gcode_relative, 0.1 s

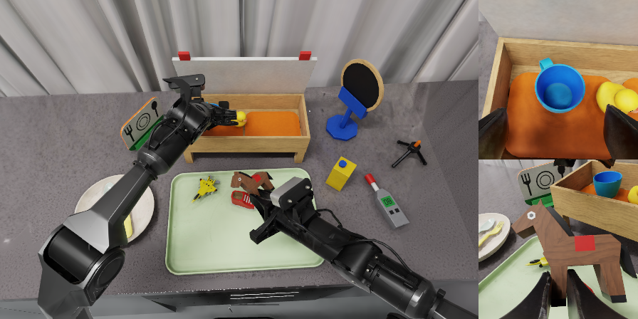R 259 -41 164, 66 65 -36, 64 -75 -17, 11. L 479 76 166, 69 -4 -72, 0 -100 5, 73. Camera 4 -2 722, 53 0 -85, -2 -100 -1

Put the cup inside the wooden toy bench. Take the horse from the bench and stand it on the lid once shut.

T1 G91 G1 X0.1 Y11.7 Z0.1 A2.1 B-0.6 C1.2 S4.2
T2 G91 G1 X-13.7 Y2.9 Z4.5 A-1.7 B0.8 C-1.2 S69.1
